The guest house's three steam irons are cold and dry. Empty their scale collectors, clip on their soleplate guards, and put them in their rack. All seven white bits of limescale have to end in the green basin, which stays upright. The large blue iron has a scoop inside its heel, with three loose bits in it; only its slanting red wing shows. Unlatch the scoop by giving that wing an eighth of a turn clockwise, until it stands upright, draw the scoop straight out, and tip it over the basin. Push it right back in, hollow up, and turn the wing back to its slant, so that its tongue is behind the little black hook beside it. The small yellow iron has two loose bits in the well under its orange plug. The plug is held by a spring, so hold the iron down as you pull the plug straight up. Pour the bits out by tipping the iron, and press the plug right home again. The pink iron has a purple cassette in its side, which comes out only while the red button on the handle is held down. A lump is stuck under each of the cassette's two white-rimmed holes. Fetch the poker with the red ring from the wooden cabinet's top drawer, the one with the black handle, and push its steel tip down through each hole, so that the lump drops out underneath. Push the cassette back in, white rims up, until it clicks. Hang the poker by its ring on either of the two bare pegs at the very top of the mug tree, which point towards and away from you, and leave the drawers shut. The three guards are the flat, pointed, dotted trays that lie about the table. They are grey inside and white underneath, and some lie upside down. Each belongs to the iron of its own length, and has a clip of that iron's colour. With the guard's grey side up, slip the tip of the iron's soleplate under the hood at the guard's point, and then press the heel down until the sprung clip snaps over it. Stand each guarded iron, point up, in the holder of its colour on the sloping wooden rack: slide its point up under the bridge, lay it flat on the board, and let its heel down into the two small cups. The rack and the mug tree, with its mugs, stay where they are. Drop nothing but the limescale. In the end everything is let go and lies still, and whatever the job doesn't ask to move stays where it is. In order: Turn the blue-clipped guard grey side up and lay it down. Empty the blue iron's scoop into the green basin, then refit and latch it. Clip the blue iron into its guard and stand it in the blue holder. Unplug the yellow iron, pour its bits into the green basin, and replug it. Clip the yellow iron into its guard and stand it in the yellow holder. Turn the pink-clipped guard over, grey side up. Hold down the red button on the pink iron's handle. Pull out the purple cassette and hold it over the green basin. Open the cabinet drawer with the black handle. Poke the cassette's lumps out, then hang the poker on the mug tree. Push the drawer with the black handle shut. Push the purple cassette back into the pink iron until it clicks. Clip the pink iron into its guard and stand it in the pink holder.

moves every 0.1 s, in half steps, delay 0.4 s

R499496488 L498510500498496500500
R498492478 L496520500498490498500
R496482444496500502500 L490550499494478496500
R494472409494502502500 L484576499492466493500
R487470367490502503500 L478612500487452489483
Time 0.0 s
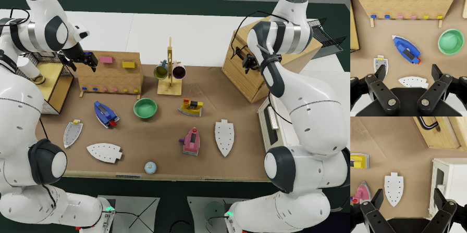C561 R596673400504600503600496497087e592629281 L399672400500600504600500496087e399630281

R481472334486504505500 L476638500483440485483
R468514329478504506489 L474654500477432482463
R457556335474506506489 L472662500473428482478
R451612372468506506474 L472662500469426482480
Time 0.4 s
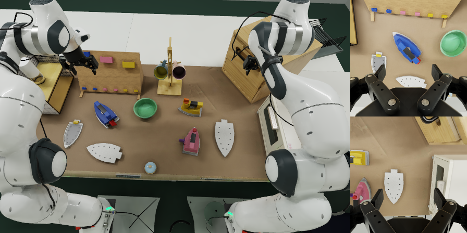C561 R596671394504600501600496497087e592628277 L397679399500600500600500507087e399630282

R448648408464506506484 L474662502465426484500
R453668453464506506486 L482648503469436486500
R457674489466506506500 L488634505473446490500
R460672527470508506500 L500600504484464493500
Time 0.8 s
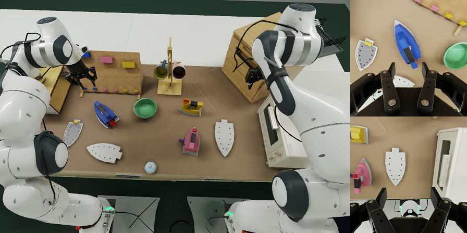C561 R593672373502600490600498496077e592625264 L393703398509599488592496539052e398632287

R462668552470508504500 L510570501492478495500
R465660574472506504500 L514538501500488498500
R468654588472506504500 L514516499502492498500
R469642608474506504500 L514502501504494498500
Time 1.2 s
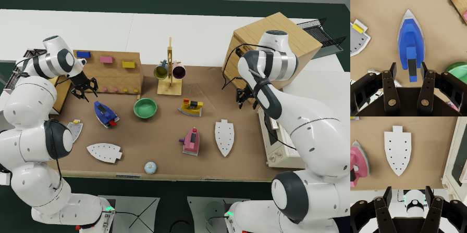C561 R586696365499596472600499495062e591626267 L389726397521595475576500565049e396637298

R472636620474506502500 L514498503504496498500
R474626615476506502500 L514496503
R475618601476506502500 L512494503
R478588561482504503500 L512494503
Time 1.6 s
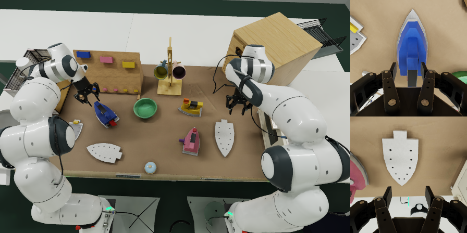C561 R583722372498590457600500494062e591632286 L389734396522594473572502569049e396639301

R482562527488504501500 L512494503
R484528505494504502500 L510494501
R486504497 L508494499
R488490499 L504496496
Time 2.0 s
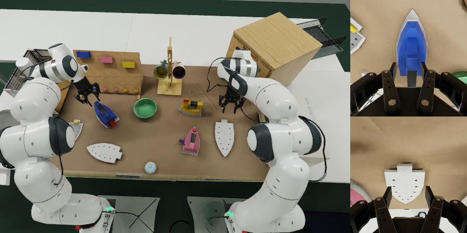C561 R580743386496585448600500493062e590646308 L389735396523594474572502569049e396639301

R488488501 L502496496
R490488501
R490488501
R490488501
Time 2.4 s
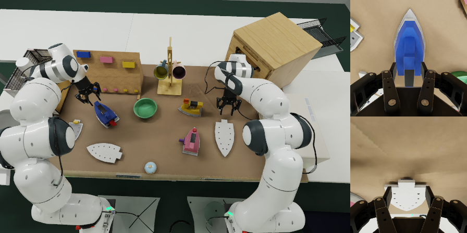C561 R580751387496583444600500493062e590652314 L390734397523594475571501570049e396638300

R490488501
R492490499
R494490498
R498494498
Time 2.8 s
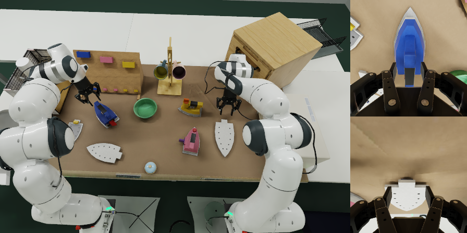C561 R579751387496583444600500492062e590652314 L390734396524594476571501571049e396638299

R500496496
R500498496
R500500496
R500500496
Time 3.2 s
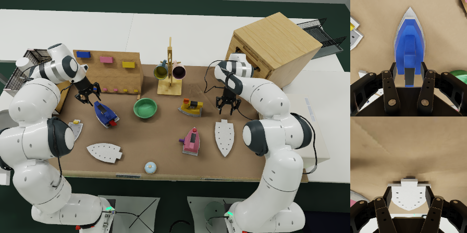C561 R578750388495583445600500491062e590652314 L390734396524594475571501571049e396638299

R500500496
hold
hold
hold
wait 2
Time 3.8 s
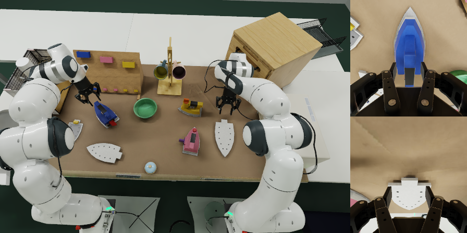C561 R578750388495583445600500491062e590652314 L391734396524594475571501571049e396638299

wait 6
R500510494
R501516490
R499528482
R499534482
R499536484
R499526490
R499520492
R498516494506500500500
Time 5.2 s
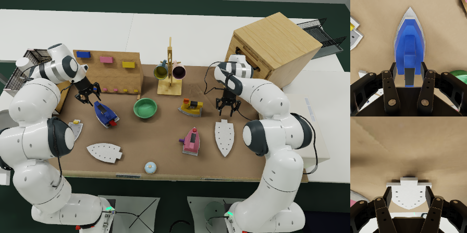C561 R578751386495582443600500491062e590652314 L391734396524594475571501571049e396638299

R498516494506500500500
R498516494506500500500
R498516498506500500500
R498514498506500500500
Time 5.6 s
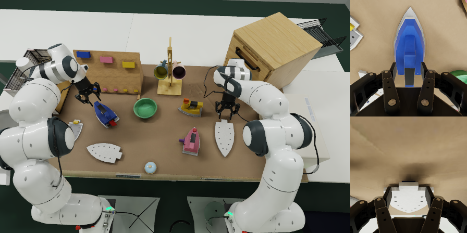C561 R578756383495581442600500491062e589652314 L390734396524594475571501571049e396638299

R498514500508500501500
R498510502508500501500
R498506502508500501500
R498502504506500500500
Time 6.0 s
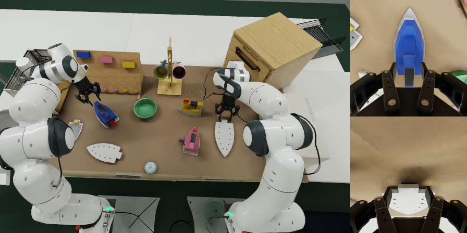C561 R578758381495581442600499490062e589651313 L390734397524594476571501571049e396638299

R500502506506500500500
R499502508506500500500
R500502506506500500500
R500502504
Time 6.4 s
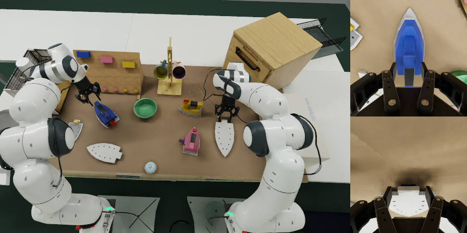C561 R578759380495582442600500490062e589651313 L390734397524594476571501571049e396638300

hold
hold
hold
hold
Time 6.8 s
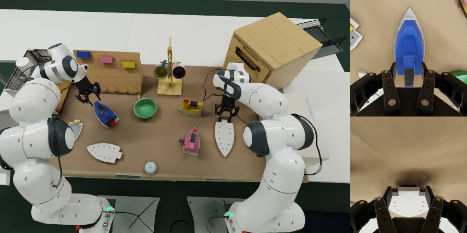C561 R578759381495582444600500490062e589650312 L390734397524594476571501571049e396638300

hold
hold
R500500502500498500460
R500500502500498500460
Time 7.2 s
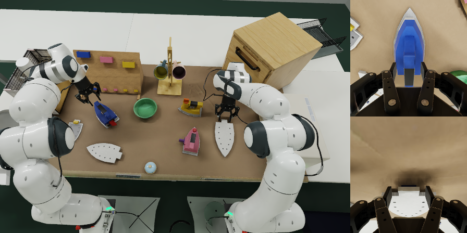C561 R578759381495583445599500490062e589650312 L390734397524594476571501571049e396638300

R500500502500498500460
R500500502500498500460
R502500502500498500463
R502500502500498500464
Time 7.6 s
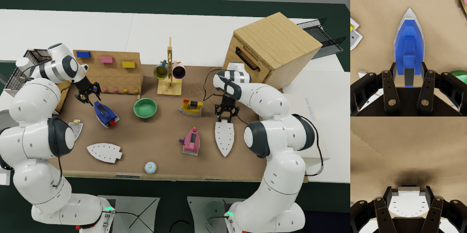C561 R578759381495583445600500490062e589649312 L390734397524594476571501571049e396638300

R502500502500500500464
hold
hold
hold
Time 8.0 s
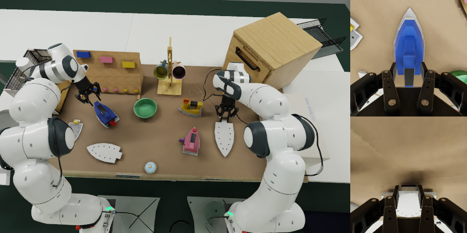C561 R577759381495583445600500490036e589649312 L390734397524594476571501571049e396638300

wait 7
R502488502
R502476500
R500442498500498500490
R496410494498498502490
R477370484503486508490
R459344477511476515490
R438326470517466521490
R426320463520460525490
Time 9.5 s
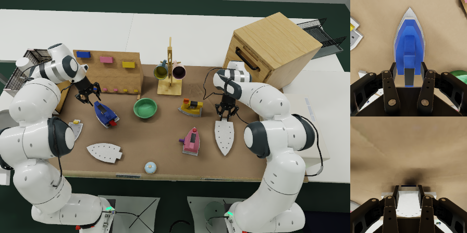C561 R577758382495584446600500490036e589649312 L390734397524594475571501571049e396638300

R415326456522458528490
R409336452522456530490
R400352445520454531490
R392364444518452533490
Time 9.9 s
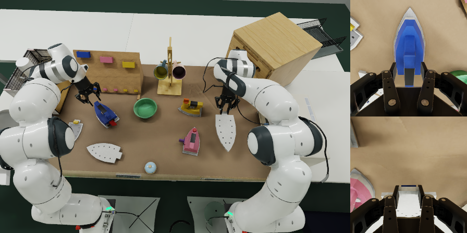C561 R572736383495587452600508503036e589642303 L390734397524594475571501571049e396638300

R384376444518452533490
R377382447518452535490
R367390449517450537490
R361396450517450539490
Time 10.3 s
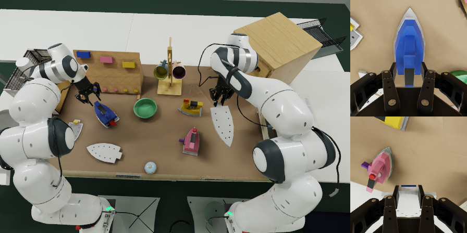C561 R557710380491593463594520527036e587634290 L390734397524594475571501571049e396638300

R355406452519448541490
R349414454519448543490
R343432457523448548490
R334444461525448552490
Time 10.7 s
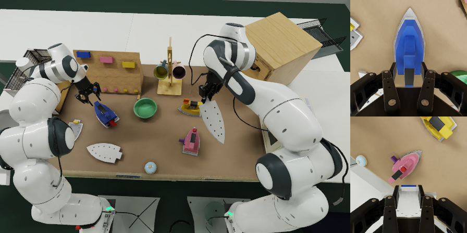C561 R537692374482594471579532553036e585630281 L390734397524594475571501571049e396638300

R330464460526448558490
R328478460526448562490
R332506458529448568490
R335526457531450572490
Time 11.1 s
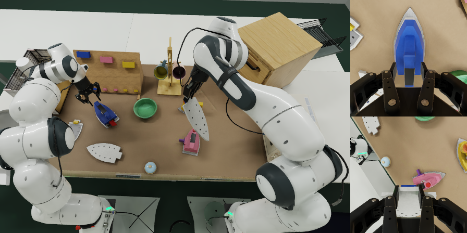C561 R517680368470592474557539572036e583628277 L390734397524594475571501571049e396638300

R349554458533454576490
R362574461533458576490
R390592468531468572490
R409604476527474568490
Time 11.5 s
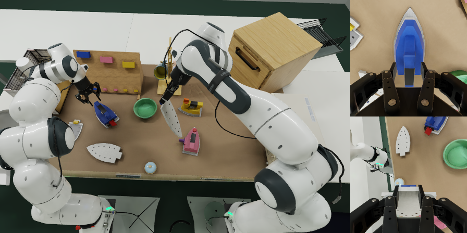C561 R486674362445580474515540591036e581628275 L390734397524594475571501571049e396638300

R429602483524480560490
R441594486521484552490
R451574491517488543490
R456558493514490535490
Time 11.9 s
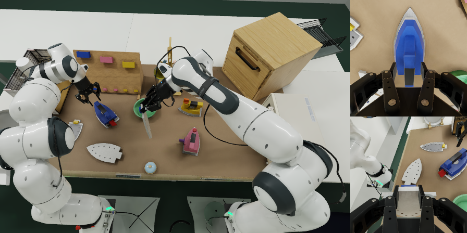C561 R466681356426560471484526595036e579629275 L390734397524594475571501571049e396638300

R466540496510494527490
R474526496507498519490
R482514497505500510490
R488506495504500506490
